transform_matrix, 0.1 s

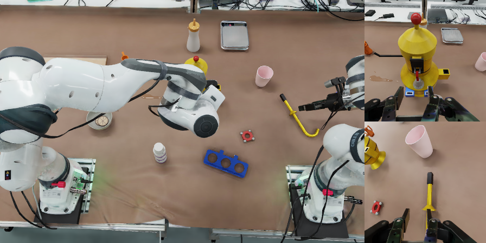R 316 -493 90, 22 61 -76, 47 -75 -47, 33. L 280 -19 225, 71 5 -70, 7 -100 -1, 46. Camera -285 17 1158, 44 2 -90, 3 -100 -1
right matrix: 0.854 0.472 0.217 0.316 0.258 -0.748 0.612 -0.493 0.451 -0.467 -0.760 0.090; gripper: 0.033
left matrix: 0.697 0.068 0.714 0.280 0.043 -0.998 0.053 -0.019 0.716 -0.007 -0.698 0.225; gripper: 0.046

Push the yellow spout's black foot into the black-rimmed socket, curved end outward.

right matrix: 0.878 0.429 0.211 0.300 0.243 -0.780 0.576 -0.509 0.412 -0.455 -0.790 0.082; gripper: 0.034
left matrix: 0.700 0.066 0.711 0.280 0.042 -0.998 0.052 -0.018 0.713 -0.007 -0.701 0.226
